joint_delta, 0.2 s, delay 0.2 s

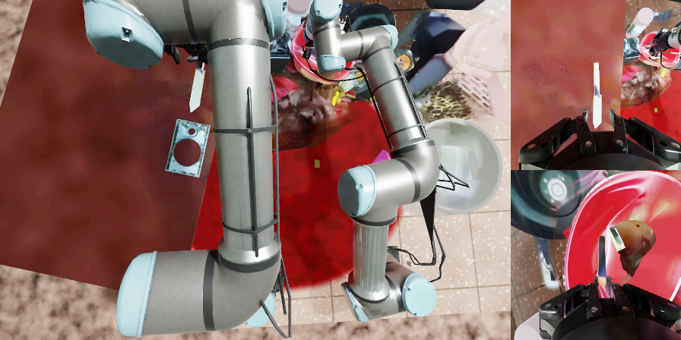R joints 100 -28 35 -111 -99 -58, 897 -5 81, 26 -12 -96, -88 37 -29, 21. L joints 90 -60 42 -71 -90 -168, 678 383 391, -1 1 -100, -22 -98 -1, 50. Camera 373 246 896, 6 -2 -100, -5 -100 1

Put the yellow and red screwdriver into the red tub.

R500465496544502501513
